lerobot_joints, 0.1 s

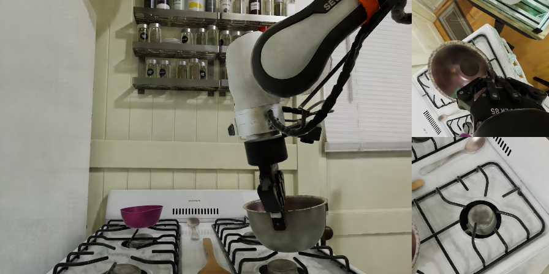R joints -2 -20 24 -143 -4 119 -8, 386 119 97, -2 -23 -97, -51 84 -18, 10. Camera 47 529 209, 81 -58 9, -58 -82 0
{"j1.pos": -1.6, "j2.pos": -19.6, "j3.pos": 24.0, "j4.pos": -143.1, "j5.pos": -4.3, "j6.pos": 119.0, "j7.pos": -7.8, "grip.pos": 12}

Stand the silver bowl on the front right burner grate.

{"j1.pos": -1.2, "j2.pos": -19.8, "j3.pos": 24.3, "j4.pos": -142.8, "j5.pos": -3.6, "j6.pos": 119.3, "j7.pos": -7.5, "grip.pos": 40}
